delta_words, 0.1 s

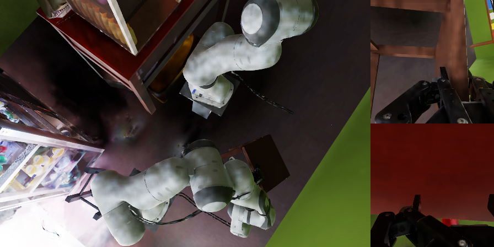R -51 825 882, -43 87 24, -49 0 -87, 88. L 351 1290 -3, 37 45 81, 50 -84 24, 24. Camera 1686, 0 99 17, 100 0 0

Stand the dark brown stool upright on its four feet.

L left 12 down 2 near 7 tipaway 1 tipright 1 close 23
